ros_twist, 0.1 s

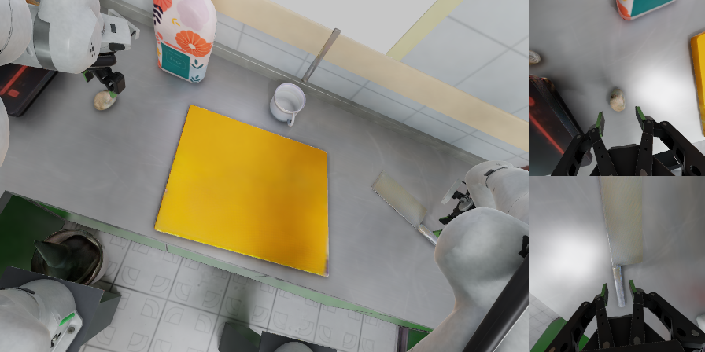R 476 -648 77, 0 0 -100, 91 -41 0, 48. L 536 378 72, 1 0 -100, -26 -97 0, 68. Camera 137 58 848, 37 -17 -91, 24 -93 27

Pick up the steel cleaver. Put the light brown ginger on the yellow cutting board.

right_twist: {linear: {x: 0.001, y: 0.001, z: -0.109}, angular: {x: 0.03, y: -0.01, z: -0.01}}
right_gripper: {position: 0.048}
left_twist: {linear: {x: -0.001, y: 0.000, z: -0.099}, angular: {x: 0.01, y: 0.00, z: -0.18}}
left_gripper: {position: 0.068}
